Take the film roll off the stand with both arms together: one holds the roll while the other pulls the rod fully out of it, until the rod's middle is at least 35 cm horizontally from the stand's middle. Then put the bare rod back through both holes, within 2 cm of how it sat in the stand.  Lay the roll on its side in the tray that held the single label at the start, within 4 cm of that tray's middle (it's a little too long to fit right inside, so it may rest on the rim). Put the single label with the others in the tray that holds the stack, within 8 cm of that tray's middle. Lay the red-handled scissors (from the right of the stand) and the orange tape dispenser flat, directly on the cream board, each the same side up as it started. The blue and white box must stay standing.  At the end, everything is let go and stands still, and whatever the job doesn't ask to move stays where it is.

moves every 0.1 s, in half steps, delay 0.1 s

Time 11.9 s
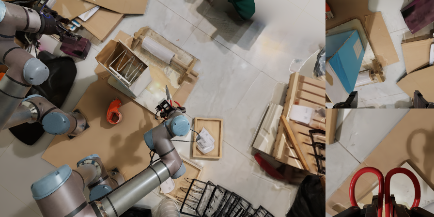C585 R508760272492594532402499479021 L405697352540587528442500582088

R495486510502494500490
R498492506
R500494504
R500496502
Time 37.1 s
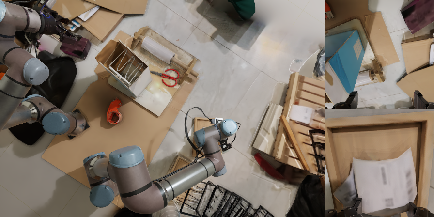C585 R569791225496596473599500486070 L405697352540587528442500582088

R498510498500500500518
R498506498500500500518
R498506498498500500518
R498504498498500500518
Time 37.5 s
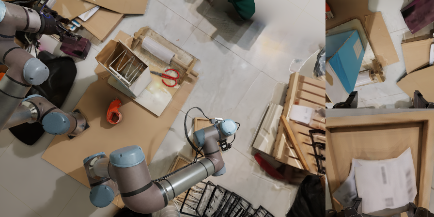C585 R568792225496596473599500486077 L405697352540587528442500582088

hold
hold
hold
hold
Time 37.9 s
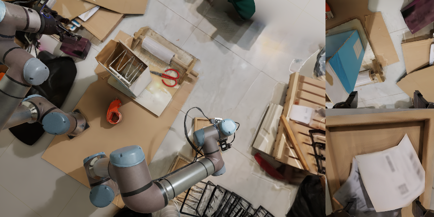C585 R568793225496596472599500486087 L405697352540587528442500582088

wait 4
R498470500
R496438498502500500500
R473402478510500493500
R454372461519500483500
R439376448523500479500
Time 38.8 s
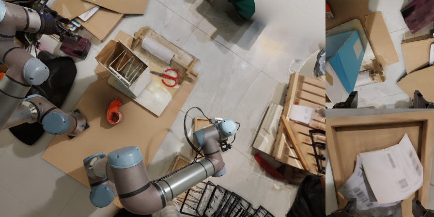C585 R567787224497596473599500486087 L405697352540587528442500582088

R431388442525500475500
R447420455519500481500
R464448468513500487500
R479470483506500492500
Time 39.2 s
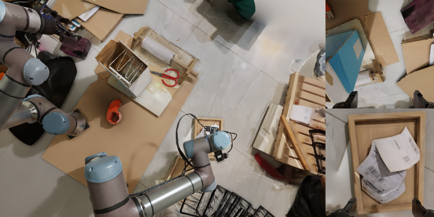C585 R560774218505598482599492486087 L405697352540587528442500582088

R490484491
R496490496
R498494498
hold
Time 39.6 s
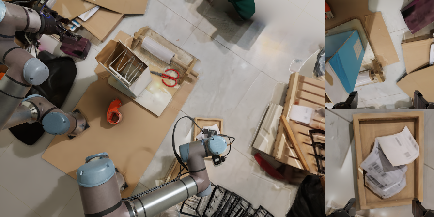C585 R558771216507599485599490486087 L405697352540587528442500582088

hold
hold
hold
hold
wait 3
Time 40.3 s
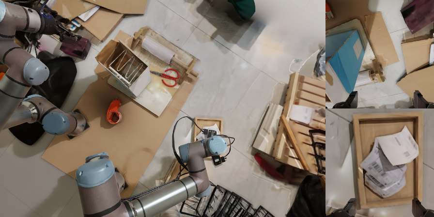C585 R558771216508599485598490486087 L405697352540587528442500582088

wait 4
R491502514502500498500
R463506552506500496500
R418514607513500491500
R358520668519500485500
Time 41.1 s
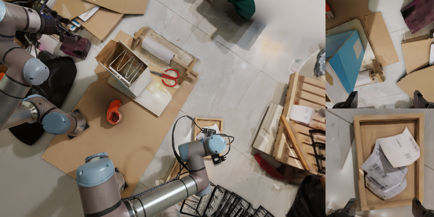C585 R557772218508599485598490486087 L405697352540587528442500582088

R291526720527498484500
R319522682525498485500
R266526699531498486500
R319520642525498491500
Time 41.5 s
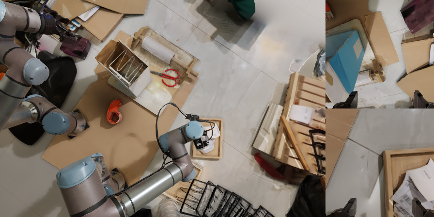C585 R537775241514599494598485485087 L405697352540587528442500582088

R256524656531498492500
R309518613524498495500
R238522625532496498500
R294516590526498500500
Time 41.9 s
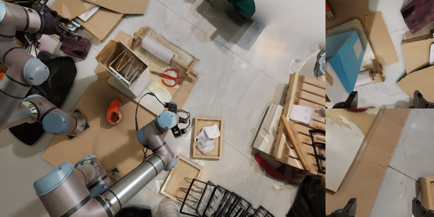C585 R512777259518598505597483484087 L405697352540587528442500582088

R226520590532496502500
R288516562526496502500
R228520554532494506500
R292514534524496505500
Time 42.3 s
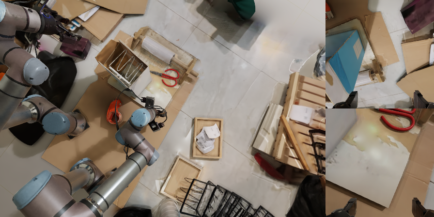C585 R483780270518597517598485483087 L405697352540587528442500582088

R244516521529494510500
R222516500531494514500
R274512493525494514500
R271512477525494515500
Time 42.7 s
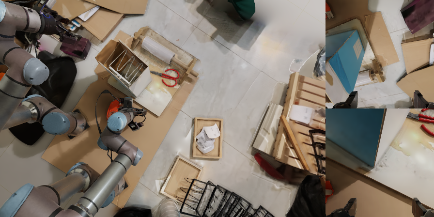C585 R454782274514595529598490484087 L405697352540587528442500582088

R300510466521494515500
R336508466517494513500
R385506473512496509500
R431504482508498506500
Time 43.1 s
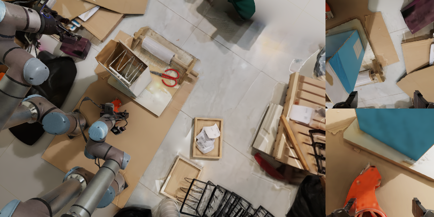C585 R429783271508592538599498486087 L405697352540587528442500582088

R465502490
R482500495
R492500498
R496500498
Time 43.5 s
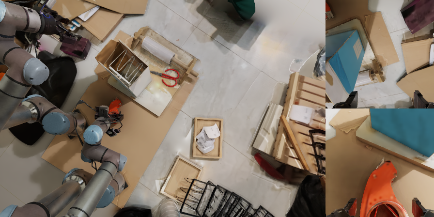C585 R423784269505592540599500487087 L405697352540587528442500582088

hold
hold
hold
hold
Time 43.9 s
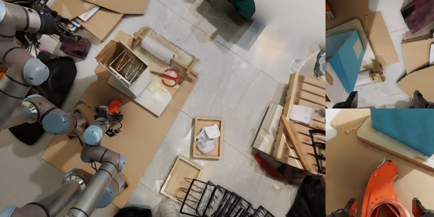C585 R422784269505591540599500487087 L405697352540587528442500582088

hold
R502510504
R502522508
R502522508
R501530510
R501536512
R501540514500498500500
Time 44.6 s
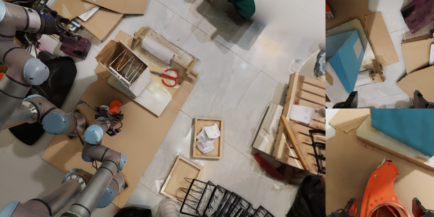C585 R423786270505591541599500487087 L405697352540587528442500582088

R501544516
R501544516
R501544516
R499534512
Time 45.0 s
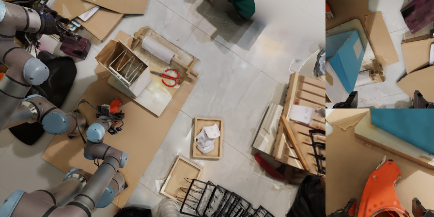C585 R423791272505591541599500487087 L405697352540587528442500582088

R500524508
R500514506498498500460
R500506504500500500460
R500502504500500500460
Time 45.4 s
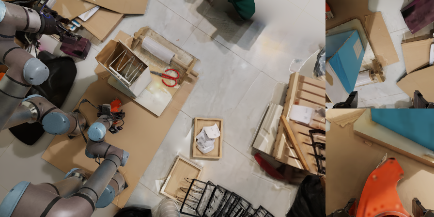C585 R423794273505591540599500487087 L405697352540587528442500582088

hold
R500500502500500500460
R500502500500500500460
R500502500498500500460
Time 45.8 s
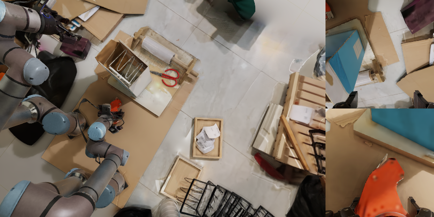C585 R423794273505591541599500488076 L405697352540587528442500582088

R500502500498500500460
hold
hold
hold
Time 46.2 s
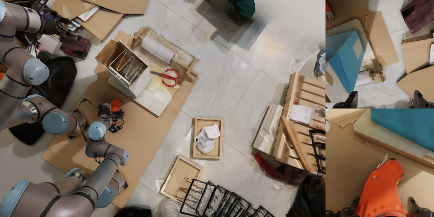C585 R423794273505591540599500488076 L405697352540587528442500582088

hold
R502478496
R502456496
R525424487
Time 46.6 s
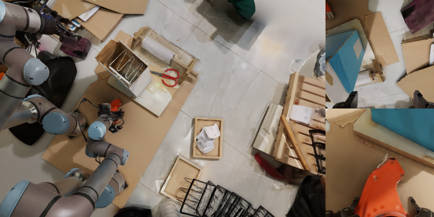C585 R423794273505592540599500488076 L405697352540587528442500582088

R549398481
R576388470
R598386462498500498490
R611388456
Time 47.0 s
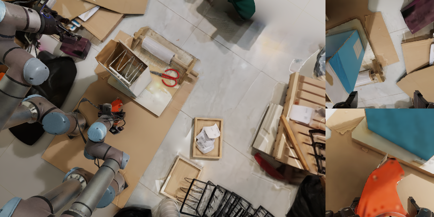C585 R428783271505592540599500488076 L405697352540587528442500582088

R619392453
R623394451496500498490
R623394449
R609406454
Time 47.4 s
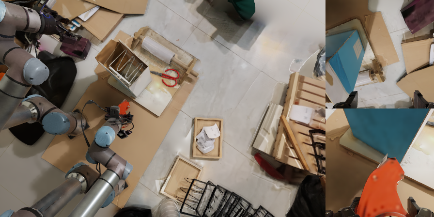C585 R442771266506592538599499488076 L405697352540587528442500582088

R595416459
R566442472
R543462482
R523478489
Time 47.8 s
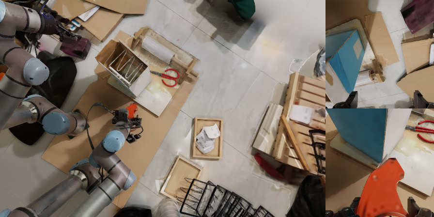C585 R453761262506593538599499488076 L405697352540587528442500582088

R512488495
R506492496
R502496498
hold
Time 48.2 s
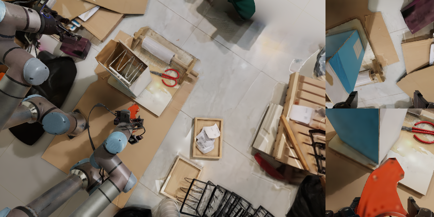C585 R456759261506593538599499488076 L405697352540587528442500582088

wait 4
R506502508
R526506530500496500490
R555514561500490500490
R586528597502484500490
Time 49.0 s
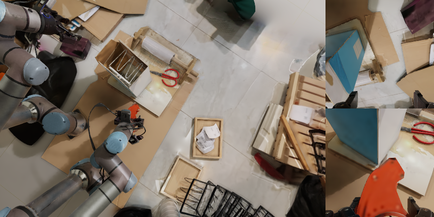C585 R457759262506592538599499488076 L405697352540587528442500582088

R615548629502478502490
R635572650502474502490
R643598657504472502490
R639614650504474502490
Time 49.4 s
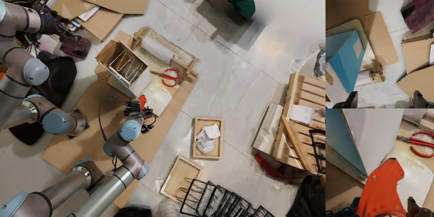C585 R469763275502592539600499496076 L405697352540587528442500582088

R623618629504476502490
R594600598504482502490
R562572564502488500490
R536546538502494500490
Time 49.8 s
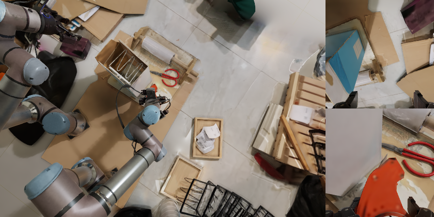C585 R484776291497592540600500506076 L405697352540587528442500582088

R519526519
R509514511
R504506504
R502504502
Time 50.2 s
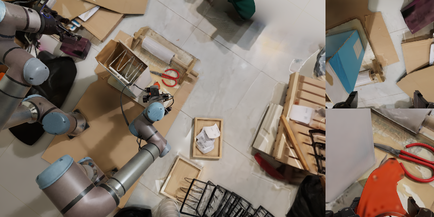C585 R487780295497591541600500508076 L405697352540587528442500582088

hold
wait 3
R500512500
R500522500
R500534500
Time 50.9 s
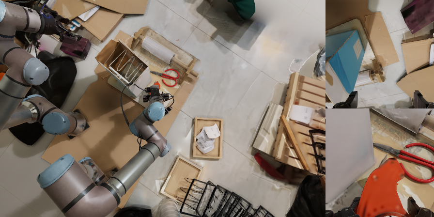C585 R487781295497591541600500508076 L405697352540587528442500582088

R498532498
R498538498
R498540498
R498542498
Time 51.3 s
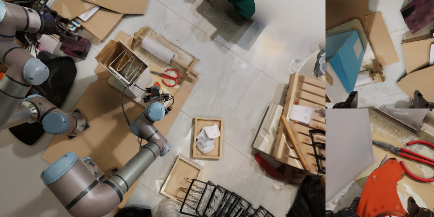C585 R487784295497591541600500508076 L405697352540587528442500582088

R498534498
R498524498
R498514498498500500514
R498508498498500500512
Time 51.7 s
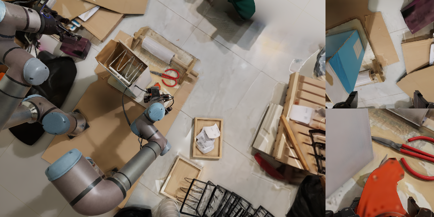C585 R487788295497591541600500508076 L405697352540587528442500582088

R498504498498500500512
R498502498500500500512
R496500500500500500512
hold
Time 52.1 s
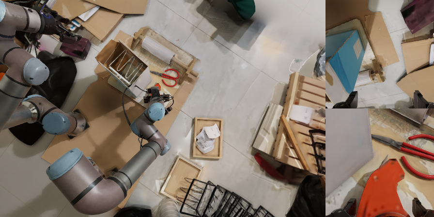C585 R487789295497591540600500508088 L405697352540587528442500582088

hold
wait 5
R502478500
R502460500
R514428493502494500500
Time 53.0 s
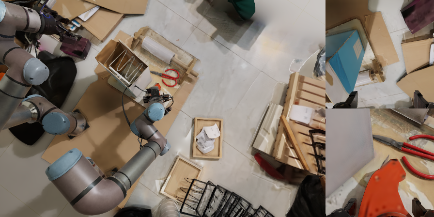C585 R487789295497591540600500508087 L405697352540587528442500582088

R529402488506488498500
R539404480508484496500
R545412477508480494500
R537438482506484496500
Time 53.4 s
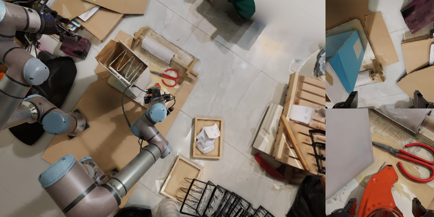C585 R489779294496591542599499512087 L405697352540587528442500582088

R527462488504490496500
R516478493502494498500
R510490497
R506494498
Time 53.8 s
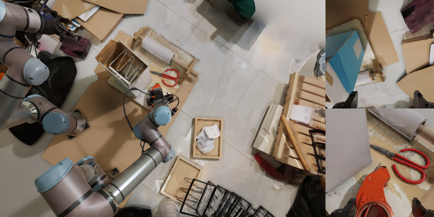C585 R493773292495590543598498517087 L405697352540587528442500582088

R504498500
hold
hold
hold
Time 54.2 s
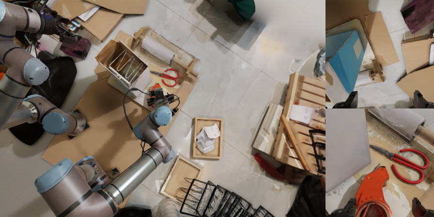C585 R493773292495590544598497518087 L405697352540587528442500582088

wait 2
R504502504502498500500
R519502515504492496500
R540502530510482495500
R565502548517470489500
R592504564523458483500
R618508577527448478500
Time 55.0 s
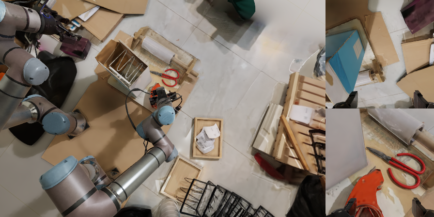C585 R497773295494588547597494524087 L405697352540587528442500582088

R637512586534440472500
R655518589536436466500
R665522588540432462500
R670528580543432458500
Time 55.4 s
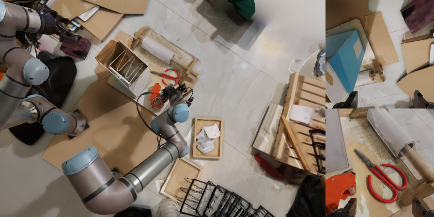C585 R513774305491582556587480544087 L405697352540587528442500582088

R668532572543434454500
R661534560543440454500
R649536549541446454500
R630534538537454458500
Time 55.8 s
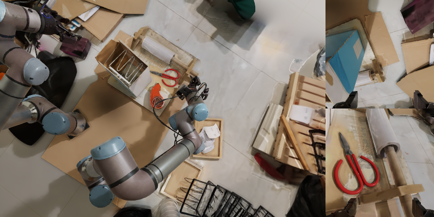C585 R533777314488573567567456560087 L405697352540587528442500582088

R607530528530462464500
R579524519522472473500
R549518511515482483500
R528512506509490490500
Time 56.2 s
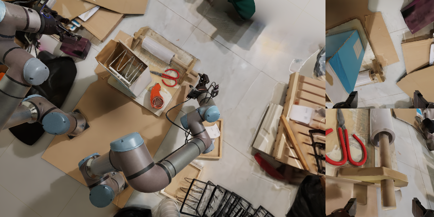C585 R547781318487566574548439563087 L405697352540587528442500582088

R514508503504496494500
R506504500
R504502500
hold
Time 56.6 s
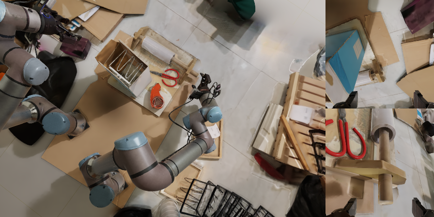C585 R549782319487564575544436563087 L405697352540587528442500582088

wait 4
L504472502498500500500
L508446506496498500500
L533416526484494499500
L555394545470490496500
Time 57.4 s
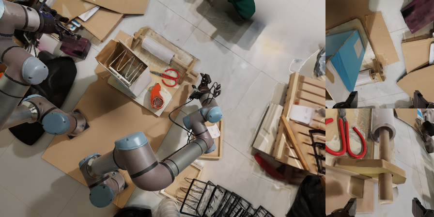C585 R550782319487564575544436562087 L405694353540587527442501582088

L569398554464488496500
L573406558462486496500
L555434545472490496500
L536458530480494497500
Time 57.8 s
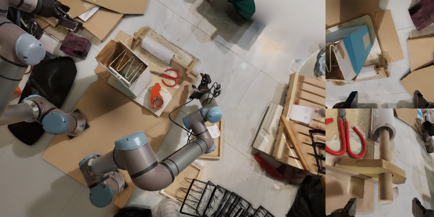C585 R550782319487564575544436563087 L413682358540590518439512578088

L521478517488496499500
L510490509494498500500
L506496504
hold
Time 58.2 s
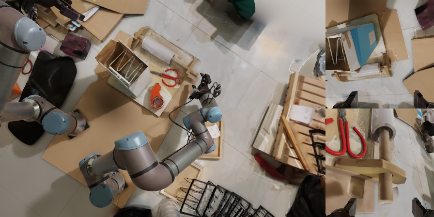C585 R550782319487564575544436563087 L416678361541590513437517576088

hold
hold
L512514507500504504500
L543550523501514516500
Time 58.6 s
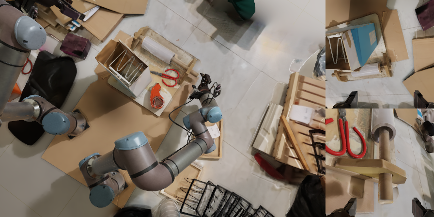C585 R550782319487564575544436563087 L416678361541590513437518576088

L594606544504528534500
L655672561507546554500
L637652552505542548500
L683700549510558565500
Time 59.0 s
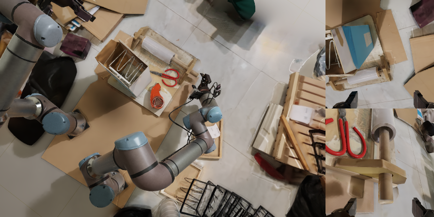C585 R550782319487564575544436563087 L426689366531595510443510582088

L642652532509546549500
L691704519512562565500
L648660509511550551500
L699712492516568567500
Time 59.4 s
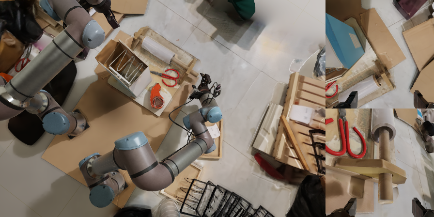C585 R550782319487564575544436563087 L446711371509599509461495592088

L655666489513554553500
L698712464520574567500
L652664467517558551500
L688704439522574563500
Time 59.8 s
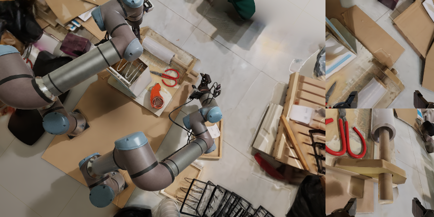C585 R550782319487564575544436563087 L467733370487598515489483598088

L643654448517558549500
L669684424523570557500
L676694406524576562500
L639656420521562549500
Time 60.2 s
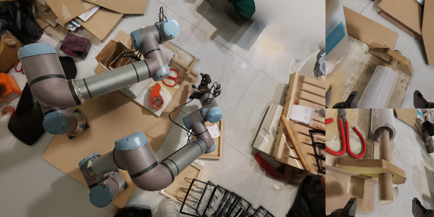C585 R550782319487564575544436563087 L487755363471591529520476595088

L629646417521560545500
L598612432516546535500
L567578450511532525500
L542548468507520514500
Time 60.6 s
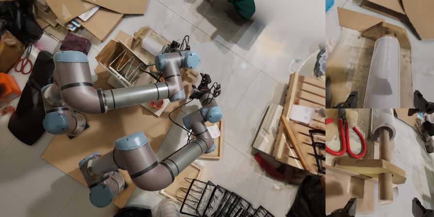C585 R550782319487564575544436563087 L503773353463582545548475584088

L521526481504512508500
L511512491502506504500
L504506496
L502504498
